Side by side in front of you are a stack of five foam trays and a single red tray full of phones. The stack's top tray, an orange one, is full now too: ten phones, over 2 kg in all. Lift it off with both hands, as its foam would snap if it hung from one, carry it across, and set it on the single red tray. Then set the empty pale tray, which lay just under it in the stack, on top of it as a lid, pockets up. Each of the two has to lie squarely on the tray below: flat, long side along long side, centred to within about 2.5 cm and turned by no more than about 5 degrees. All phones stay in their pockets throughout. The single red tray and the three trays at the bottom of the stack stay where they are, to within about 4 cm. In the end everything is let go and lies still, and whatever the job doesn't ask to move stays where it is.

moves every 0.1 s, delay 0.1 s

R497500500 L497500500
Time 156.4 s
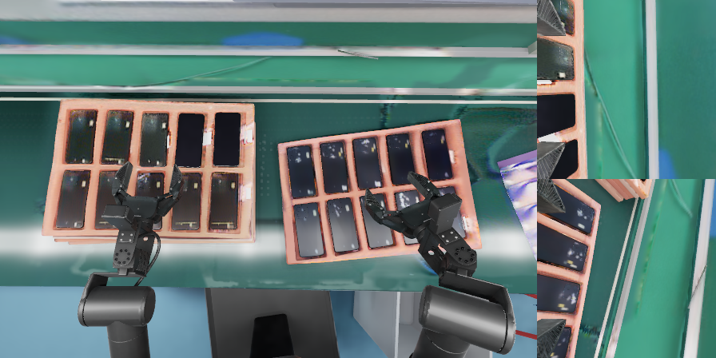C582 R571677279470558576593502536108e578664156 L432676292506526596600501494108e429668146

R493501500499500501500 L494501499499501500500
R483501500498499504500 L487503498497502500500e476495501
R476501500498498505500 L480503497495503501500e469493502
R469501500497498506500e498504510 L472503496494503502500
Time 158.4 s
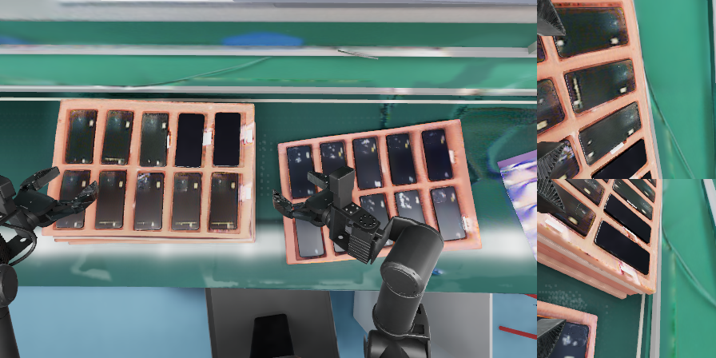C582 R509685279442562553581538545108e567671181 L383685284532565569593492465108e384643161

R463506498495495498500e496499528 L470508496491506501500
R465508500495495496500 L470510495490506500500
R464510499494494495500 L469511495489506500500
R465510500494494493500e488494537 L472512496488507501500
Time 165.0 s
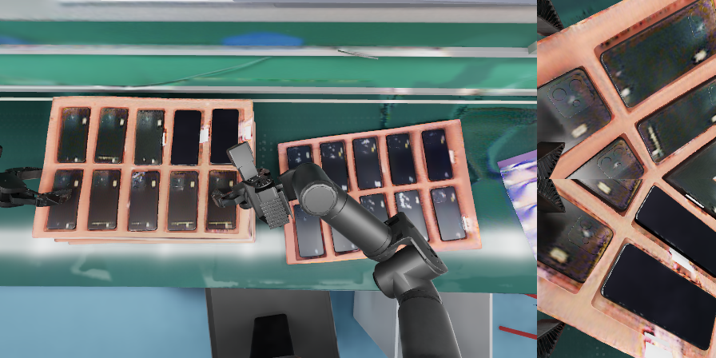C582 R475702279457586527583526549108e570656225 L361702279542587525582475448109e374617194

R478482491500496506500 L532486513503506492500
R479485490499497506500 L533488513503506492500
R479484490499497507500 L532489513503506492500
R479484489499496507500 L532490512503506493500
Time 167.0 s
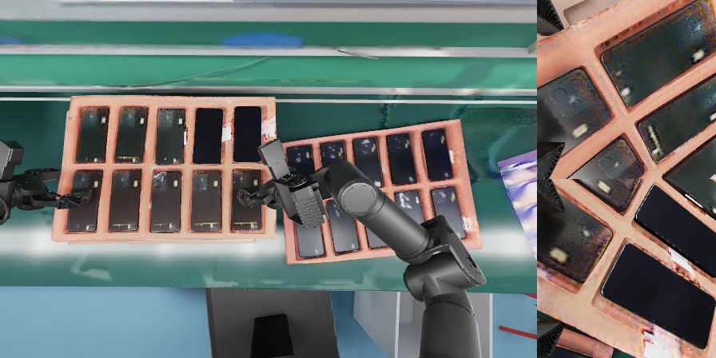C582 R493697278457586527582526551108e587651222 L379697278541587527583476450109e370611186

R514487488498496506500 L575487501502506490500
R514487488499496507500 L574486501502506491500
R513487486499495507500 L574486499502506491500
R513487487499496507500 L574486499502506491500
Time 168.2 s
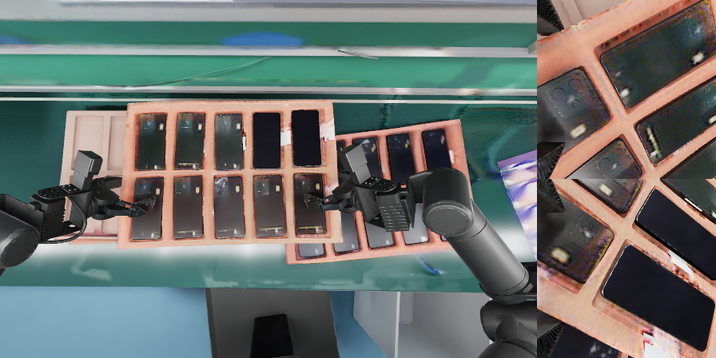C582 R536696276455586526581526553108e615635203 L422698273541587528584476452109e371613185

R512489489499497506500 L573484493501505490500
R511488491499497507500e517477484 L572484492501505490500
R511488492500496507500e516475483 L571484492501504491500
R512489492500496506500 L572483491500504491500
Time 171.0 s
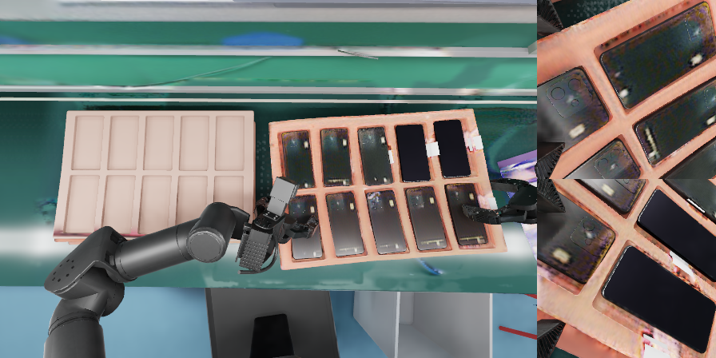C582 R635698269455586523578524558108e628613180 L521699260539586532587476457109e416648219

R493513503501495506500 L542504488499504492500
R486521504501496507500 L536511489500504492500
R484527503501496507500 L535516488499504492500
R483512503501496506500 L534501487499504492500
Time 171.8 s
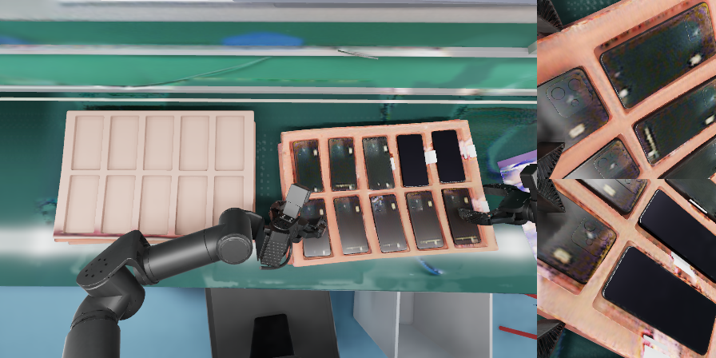C582 R642720267455587521577526558108e626619191 L529720258539586531587476458109e424654217

R479504509503496506500 L528491493500503492500e507499505
R481501507502496506500 L525488495500503493500
R482502503501497505500 L522489494500503494500
R484502502501498505500 L519490494500503495500
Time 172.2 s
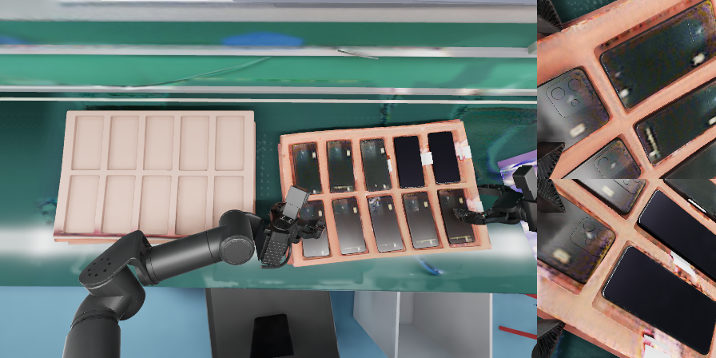C582 R643722268455586522577525559108e624624193 L529724258540586531587475457109e424654217

R489502501501498503500 L515492495500502496500
R493502501500499502500 L511494495500502496500
R493499503 L511494495500502496500
R496497503 L507496496499501498500
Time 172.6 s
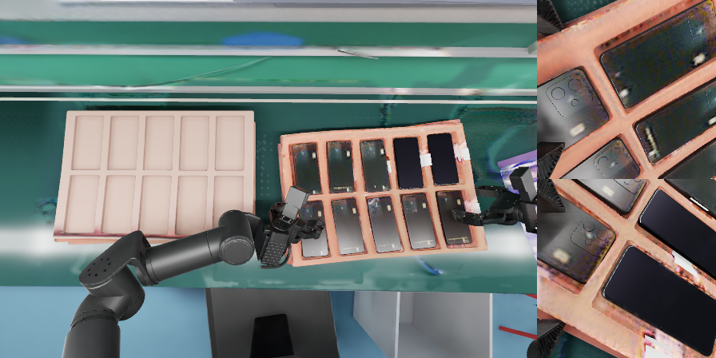C582 R643724267455587521577526558108e623625193 L529724258540586531587475457109e424654217

R500498503501500501500 L504498496
R501498503 L503499497499500499500
R503499502 L501498497
R505499501 L498498497
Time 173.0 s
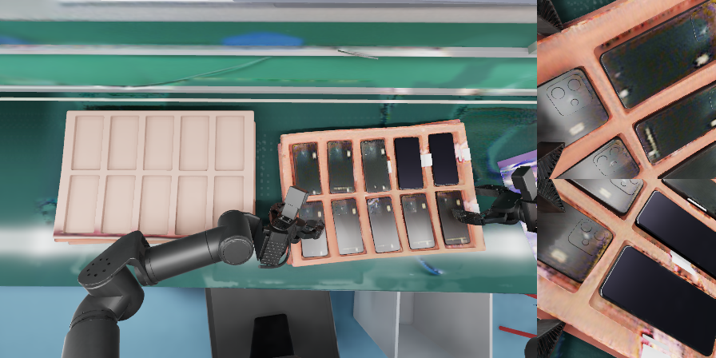C582 R643723268453586522576526559108e623626194 L529724257541586530587474457109e423654216

R507500500 L496498498
R507500501 L495499498
R506500501 L496499498
R504500501 L497500498
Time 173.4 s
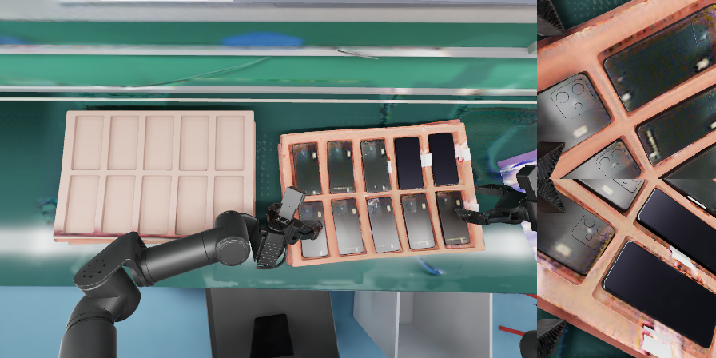C582 R645723268454586522576526559108e622627196 L527724257541586530587474457109e422654216

R503501500
R501502499
R500502499 L501499498
R501502499 L501499498
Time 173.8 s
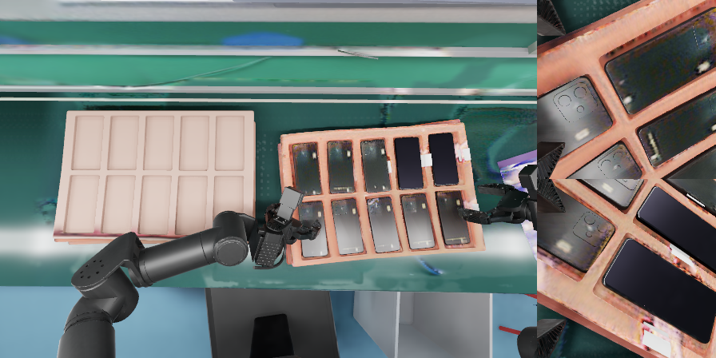C582 R646723268454586522576526559108e622628197 L527724257541586530586474457109e421654216

R501501499
hold
hold
hold
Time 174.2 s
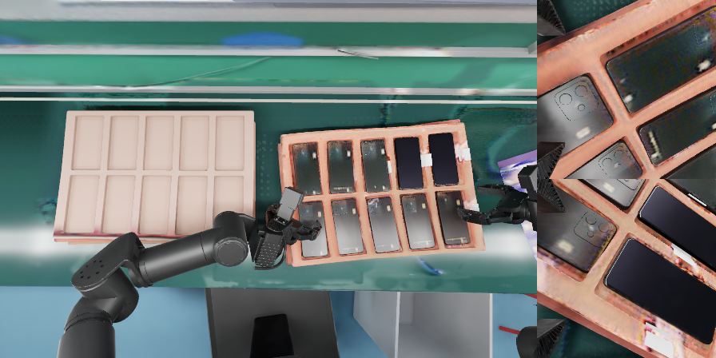C582 R646723268454586522576526559108e622627197 L527723257541586530586474457109e421654216

hold
R500496500 L500497500
R500493500 L500493500
R500485499 L499484501
R498479499 L497477503
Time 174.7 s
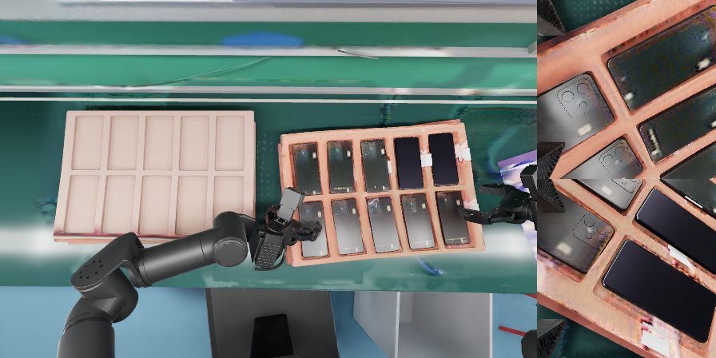C582 R645720268453585523577527558108e624623195 L527721256541586529586473457109e420653216

R495470496500500498500 L491464504501501501500
R493478495 L492475504
R491480490497499498500 L490469506
R490483491 L491480501
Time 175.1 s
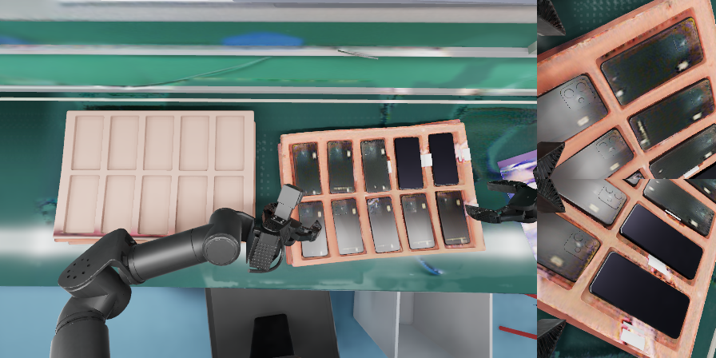C582 R644710269455586524578525558108e628614190 L524711256541587529586474456109e417650218

R479476492 L481475507502501500500
R467471492499501499500 L467473504
R463479494 L460478509502501501500
R463490496502501499500 L463491507501502501500
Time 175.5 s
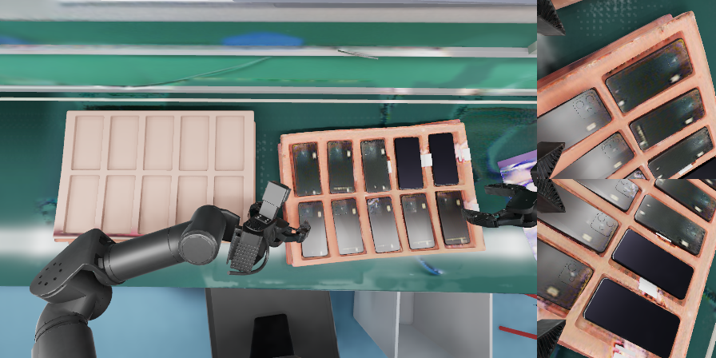C582 R634701266456587522579525556108e629611179 L514701257541587529586474455109e408645218

R466498494e496511480 L466498505500502502500
R465498495500501499500 L465498506
R464498498 L464498505501502501500
R464498498501501500500 L464499505
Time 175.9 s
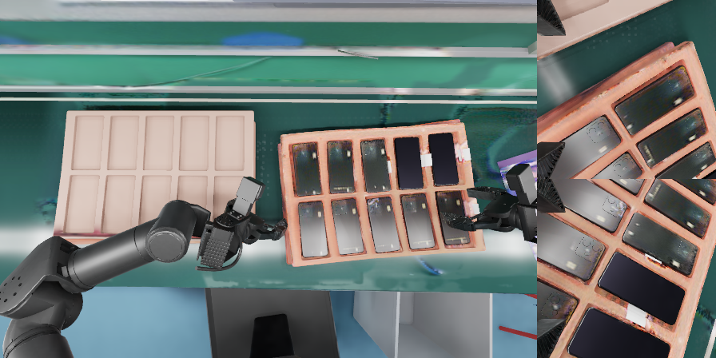C582 R620700264458588523581523554108e628614172 L500700258541587527584476452109e398639214

R465500497 L465499506501501502500
R464499497501501499500 L464500505
R464500496 L465499506501501501500
R463500497 L464499506500502502500
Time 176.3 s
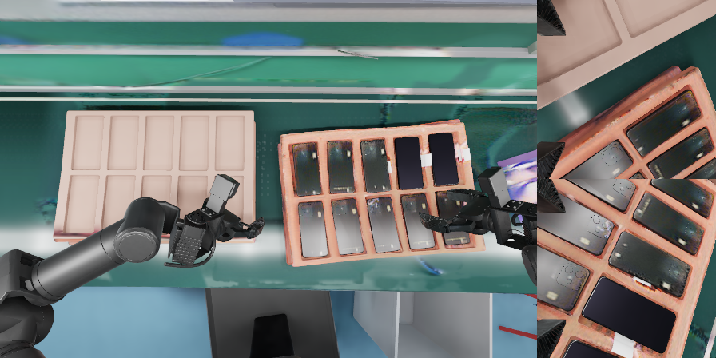C582 R606700263460588525582522553108e626617169 L485700260540588526584477450109e388633209

R463500497500501500500 L464499506
R465499498 L464499508
R464499499500500499500 L463500506501500502500
R463500500e493521508 L462500506
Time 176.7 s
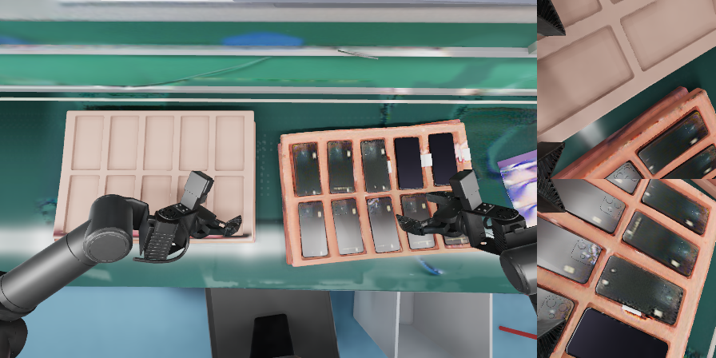C582 R592700262462589525583521551108e625622170 L471700261539588525583478448109e381627203

R463499500501500500500e492522508 L464500506501501502500
R462498502 L464500506
R463498501501500499500 L463500506500501501500
R463498502 L463500506
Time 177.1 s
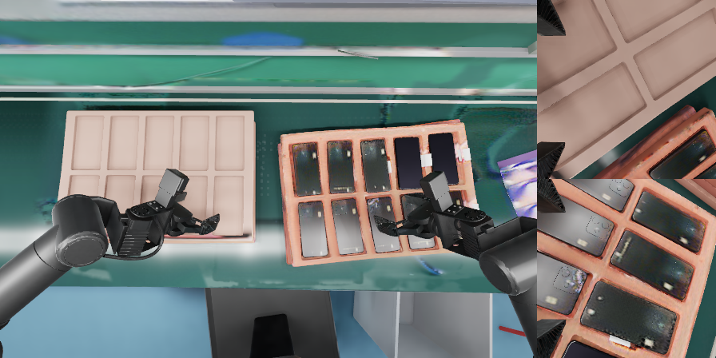C582 R578701261464590526584519550108e622630173 L457700262539589525582479446109e376621197

R462498504501500500500e494513519 L463499507500500502500
R461498504e495509522 L462500506
R467500503 L463500507501499502500
R465500503500500500500 L463500506
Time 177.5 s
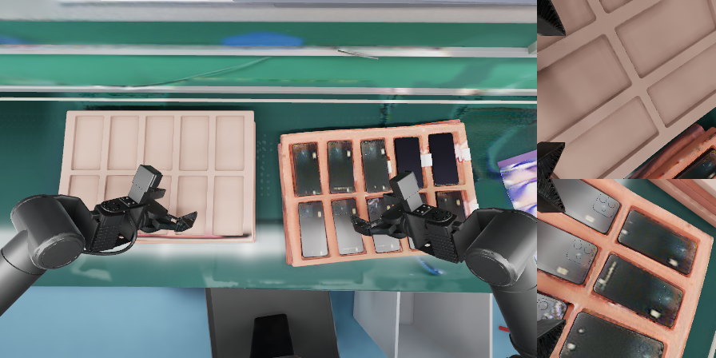C582 R561700262465590526585518550108e619636182 L441701265537590524582481446109e373616191

R463500504e499499525 L463500506500500502500
R464500504500500500500e505488526 L463500506
R469503502 L464499506
R465502502499499498500 L463500506501499502500
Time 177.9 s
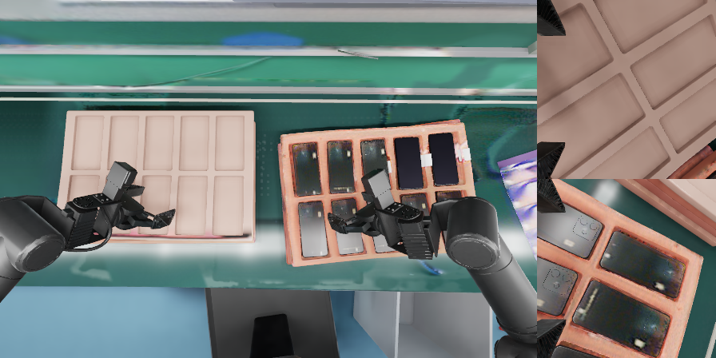C582 R549700263466590527585517549108e618637190 L428701266536590524581482445109e371612188

R464500504e490506528 L464501506
R463499506e487508527 L465501504
R464500505501499499500 L462501505500500501500
R463500505 L463501505
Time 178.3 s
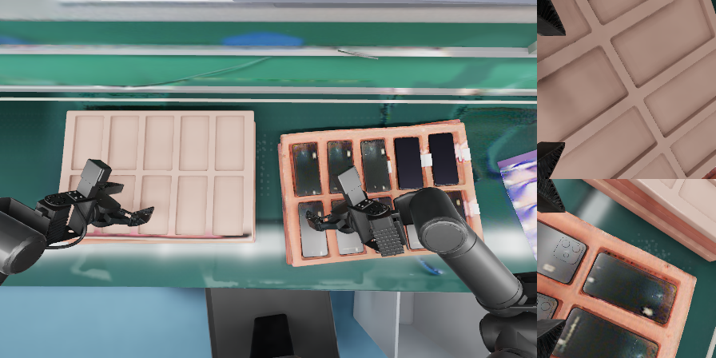C582 R535701265468591526586516549108e613640201 L414701268535591524582483445109e370609184

R462500505 L464500505500499502500
R462500506500500499500 L463501505
R463500505 L464500506
R462499506 L463501505500498502500
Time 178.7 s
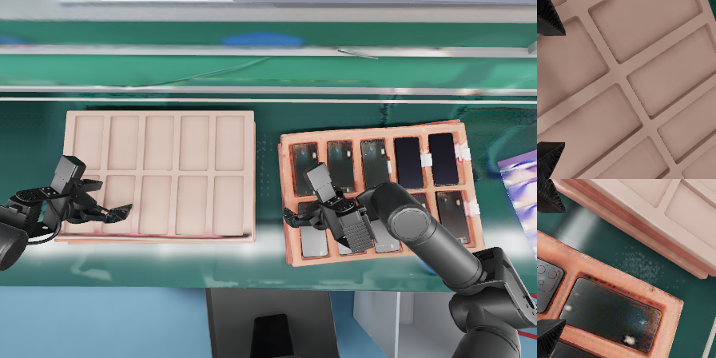C582 R519701267470592526586514550108e601648211 L398701270534591524582484444109e369608182

R462500507499499500500 L462501505
R463500506499498499500e474503525 L464500505
R463499507e475500525 L463501505500499502500
R464499508 L463501505
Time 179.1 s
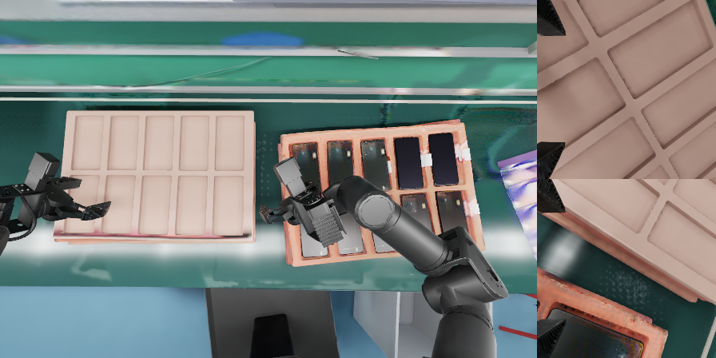C582 R505701270471592525585513551108e590651219 L383701272531592524583486446109e369608182

R464500506500499499500 L466501505
R466502507 L466502505501498501500
R468502506e478495520 L469503505
R474503506501499499500e483491519 L474504503500499501500
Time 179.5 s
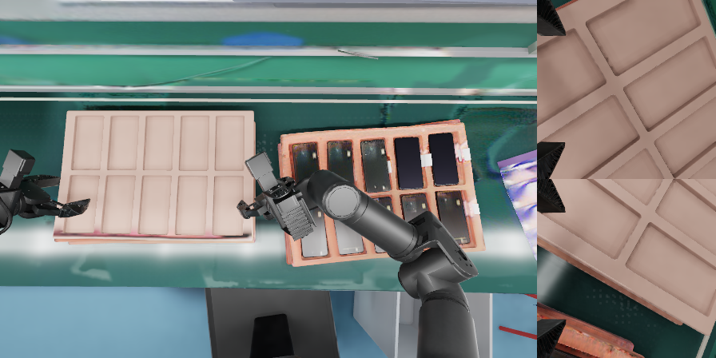C582 R493702272471592525585513551108e581652226 L372702273530592525583487446109e369608183

R480502506 L479504503
R487501503 L487502503
R490503502 L490504502
R491506503e495494508 L491505502500500501500
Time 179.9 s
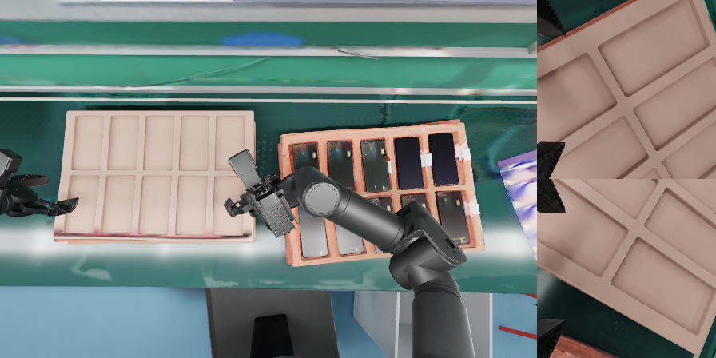C582 R486702274472592525584512552108e575650230 L364703274529592525584488447109e370610185

R490506502e495493509 L491506501
R495505503 L493505501
R495504502 L494505501
R495503501499500499500 L495505500
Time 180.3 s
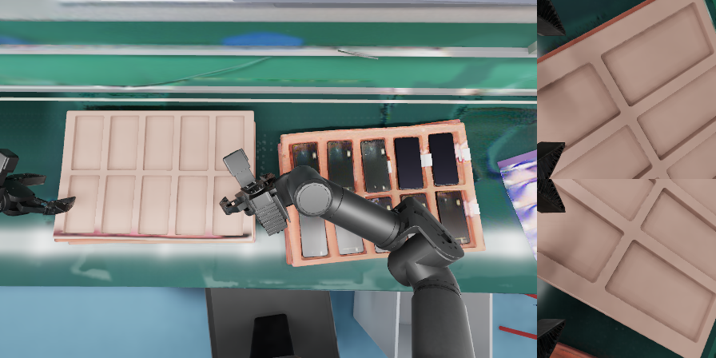C582 R482705274472593525585512552108e574649232 L361704275529593525584488447109e370611187

R496504501 L497506500
R497505501 L497506500
R498506501e502495504 L498507500
R499504500e503495504 L499505500
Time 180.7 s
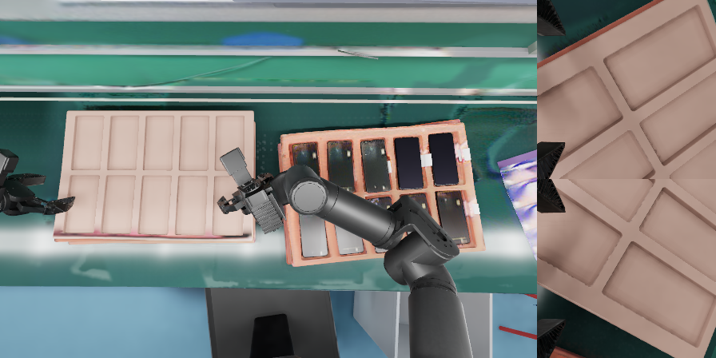C582 R481706274472593524585512552108e572649233 L360706275529592525584488447109e371612188

R501501502 L500503500
L499501500
hold
hold
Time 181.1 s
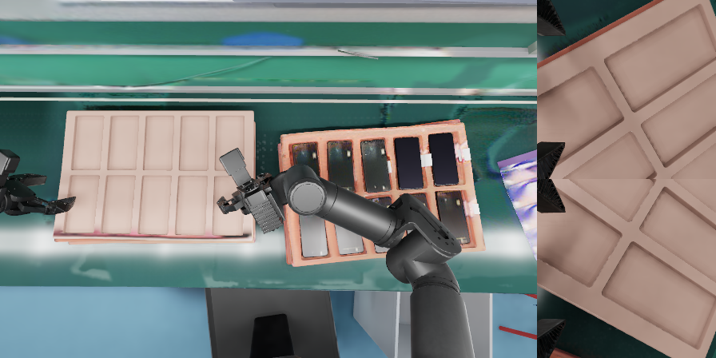C582 R481707275472593525585511552108e572648234 L360707275529593525584488447109e371612188

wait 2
R499503499 L501502501
R497506498 L502505501
R497514497 L503513500
R497520497 L503520499
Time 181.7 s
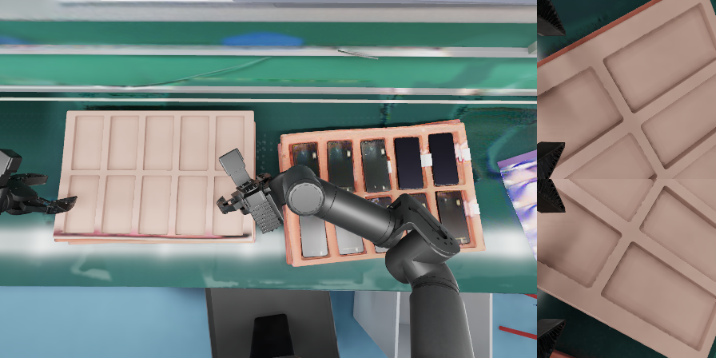C582 R480708275472593525585511552108e572648234 L360708275528593525584489447109e371613189

R499520497 L502521498
R499517498 L501517498
R497512499 L502511499
R495507499 L505507499
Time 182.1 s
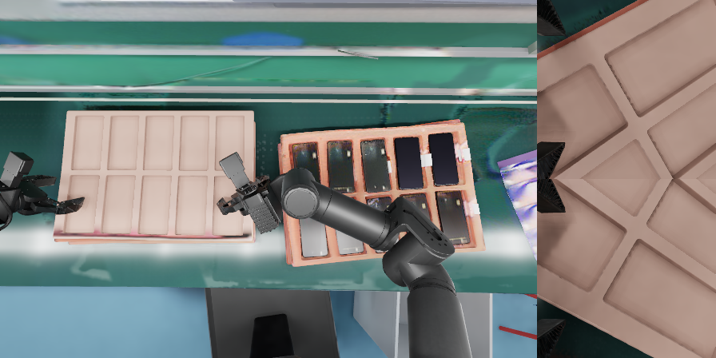C582 R479715274472593525585511552108e571650232 L361715275528593525584489447109e372616191

R494504499 L507504500
R494503499 L508503500
R493500499500500501500 L509501500500501499500
R493498498 L511500501500502498500
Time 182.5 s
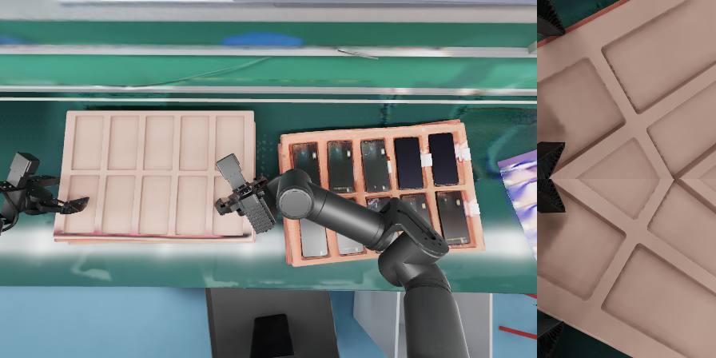C582 R477717274472593524585511552108e569650232 L363717275528593525584489447109e373616191

R492496498500499502500 L513498502500502498500
R490494496 L516497503500502497500
R489490495500498503500 L517493503501503497500
R488486495499498503500 L518489504501503496500
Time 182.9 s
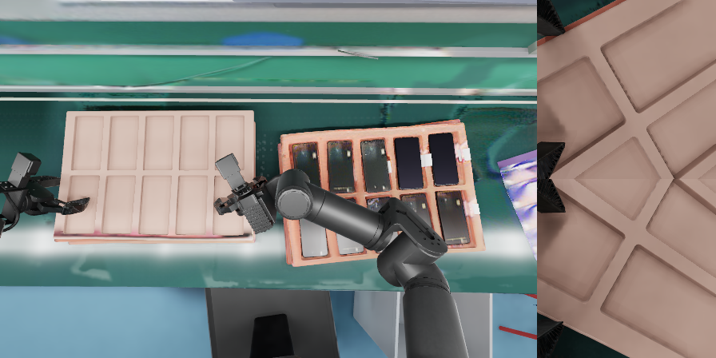C582 R477716274473593525585511552108e569650232 L363716275528593524584489447109e372616190

R489480495499498503500 L518484505501503496500
R489476497500499503500 L518480506501503496500
R488477496500499503500 L518480506501503496500
R489480496500498503500 L518483505501503496500
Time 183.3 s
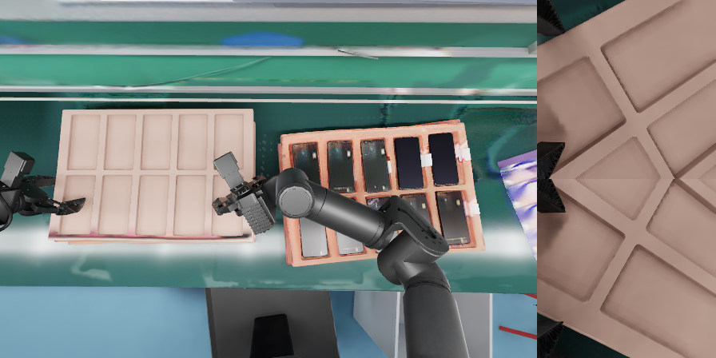C582 R477711274473593525585510551108e569649233 L363711275528593524584489447109e371613188

R489486496500498504500 L518489505501503496500
R489490495499498504500 L518494505501503496500
R490493495499498503500 L519497505501503496500
R490494495499498503500 L518497504501503496500
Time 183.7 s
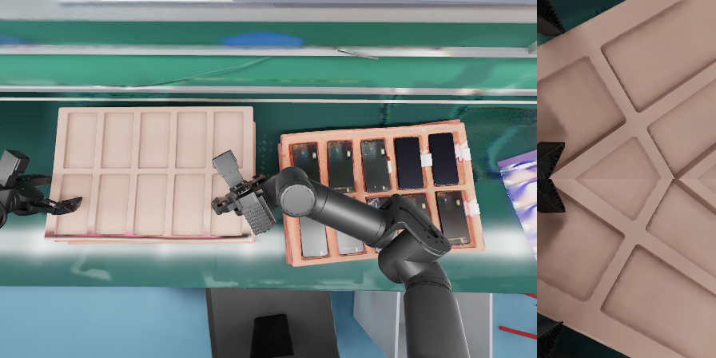C582 R477708274473593525585511552108e569649234 L363709275528593525584489447109e371612188

R490494495499499503500 L519497505501503496500
R490495495499499503500 L519497505501503496500
R490495495499498503500 L519497505501503496500
R490495495499498503500 L519497505501503496500
R490495495499499503500 L518497505501503496500
R489494495499499503500 L518497505501503496500
R492492495500499503500 L519495504500502497500
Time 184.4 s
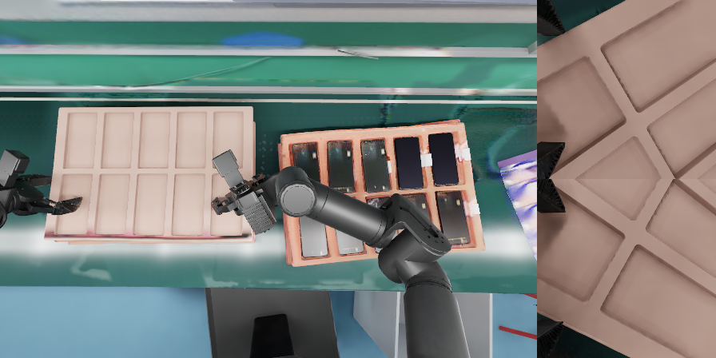C582 R477708274473593525585511552108e569649234 L363709275528593525584489447109e371612188

R495490495 L520492504500502497500
R504488495499498502500 L529488504501503496500
R512487495499498502500 L536487503502502496500
R520488496500498503500 L546490502501502496500
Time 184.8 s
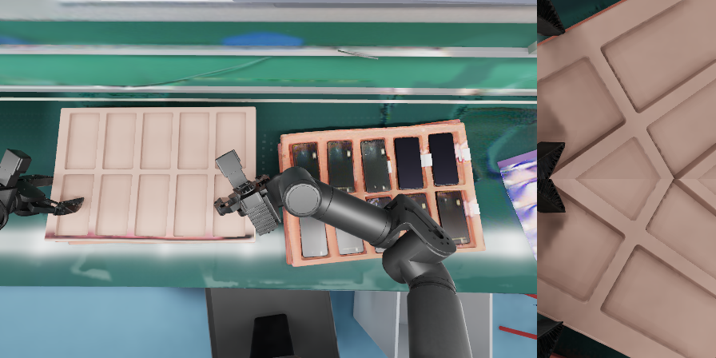C582 R480706274473593525585511552108e572648233 L366707274527593524584489447109e370611186

R526491495500498503500 L551493500501503496500
R527493494499498502500e531490494 L552493500501503496500
R526494494499498502500e530489494 L551495498500502496500
R527495495500498502500 L552496498500502496500
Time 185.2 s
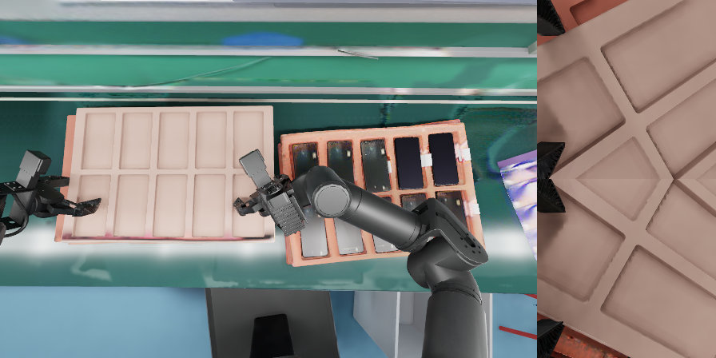C582 R493704273472593525584511553108e584645231 L379705273527593525585489448109e369609184

R526496494499498503500 L552496497500503496500
R526497494499498503500 L552496497500503496500
R528496495 L553496497500502496500
R527496495 L553497497500502496500
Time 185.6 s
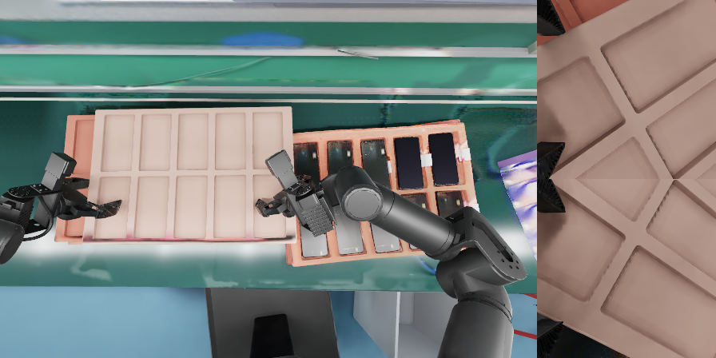C582 R507704273472593524584512553108e596640226 L393705272527593525585489449109e370609184

R527496496 L553496496501503496500
R528497495 L553496496500502496500
R527497495500498502500 L552497495500502496500
R527497495500497502500 L552496496500503496500
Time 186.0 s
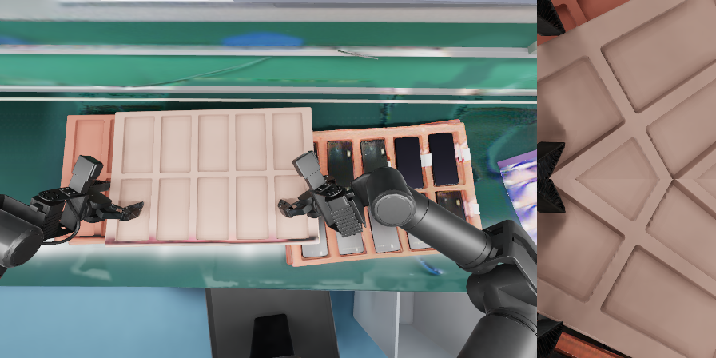C582 R522704272471593524584512554108e607634220 L408705270527593526586489450109e370611186

R527497494499498502500 L553496494500502496500
R526497495e518487482 L552496495500502496500
R526497495e518486481 L551496494499502496500
R526497494500498503500 L552496494499502496500
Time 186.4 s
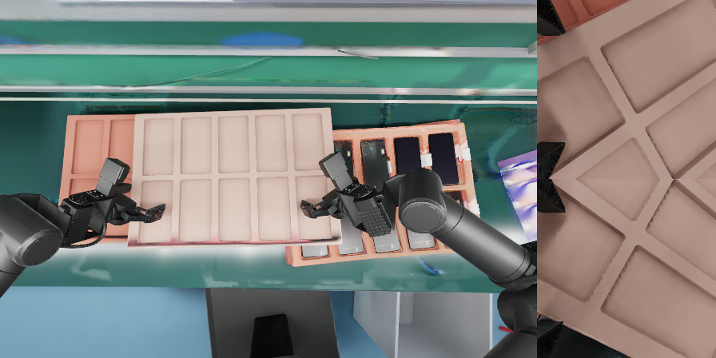C582 R536704272471593524583512554108e616627213 L422705269526593526586489451109e372613189

R526497494500498502500 L551496494500502496500
R525497494 L551496493500502496500
R526497495499498503500 L551495494500502496500
R524497495499498503500 L550495494500502496500
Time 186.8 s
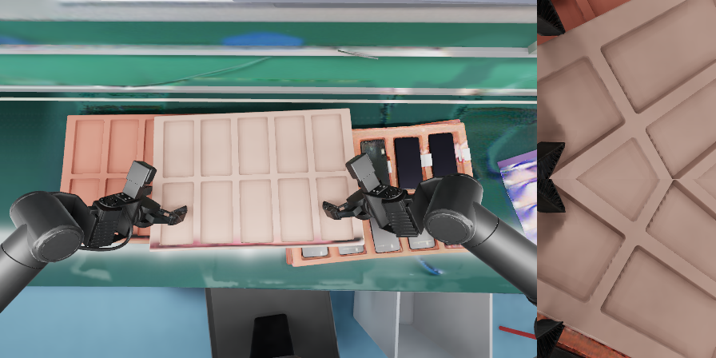C582 R550704271471593524582512555108e623617206 L437705267526593526587489451109e374618194

R525497495 L550496493499502496500
R525498495 L550497492499502497500
R524498495500498502500 L549496492499502497500
R524499494500498502500 L549496491499502496500
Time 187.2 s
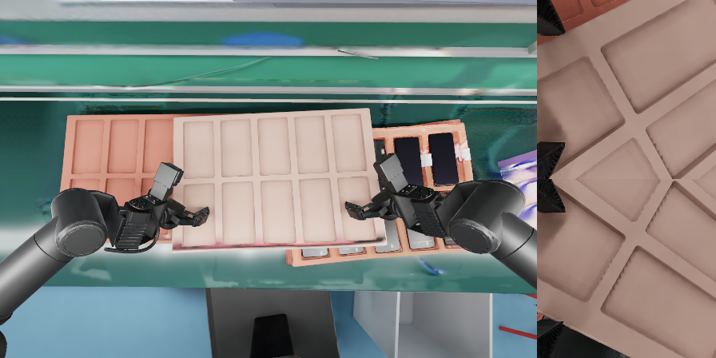C582 R565704271471593524582512556108e627605201 L451705266525593527587490452109e379623201

R525499494499498502500 L551496491499502496500
R524499494499498502500 L549496490499502496500
R524499495499499503500 L549495490499502496500
R524500495499499503500 L550495490499502496500
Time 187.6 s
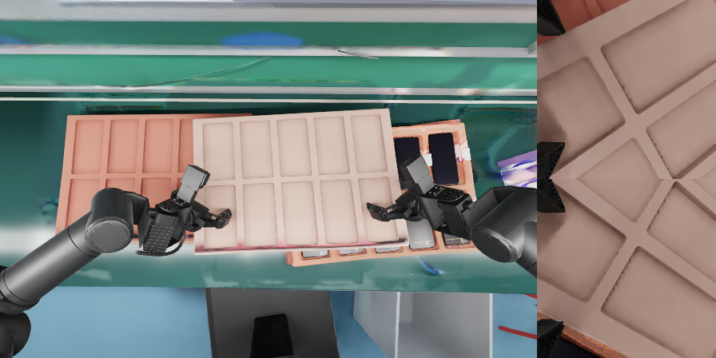C582 R579704270471593524581511557108e628593197 L465705265525593527587490453109e384628207

R524500496499498502500 L549495491499502496500
R522500496499498503500 L547496490499501497500
R523499496500498503500e497482500 L548496491499501497500
R522499496500498503500e497485501 L547496490499502497500
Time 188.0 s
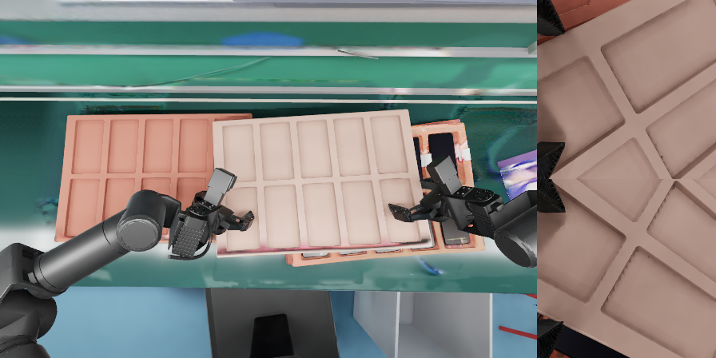C582 R595704270471593524581511558108e628585195 L482705263525593527588490453109e393634214

R522500495499498503500 L546496490499502497500
R522500496499498503500 L547496491499501497500
R521500497499498503500 L546496491499501496500
R521500498500498503500 L545496491499501496500
